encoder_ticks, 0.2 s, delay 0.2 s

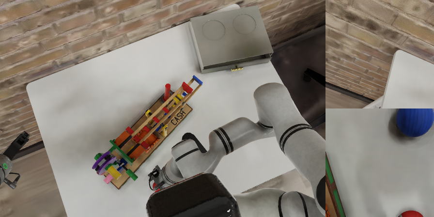R joints 50 114 -150 -100 -133 -74 -11, 147 28 18, -5 25 -97, -97 -24 -1, 56. L joints -16 -50 119 110 116 43 -244, 399 315 175, 55 -15 -82, 26 -90 34, 20. Camera 116 27 990, 25 -11 -96, -39 -92 0
2614,3344,338,912,537,1210,1924,56,1864,1484,3406,3305,3364,2533,-727,20

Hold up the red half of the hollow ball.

2615,3343,332,914,535,1217,1927,0,1864,1484,3406,3305,3364,2533,-727,20
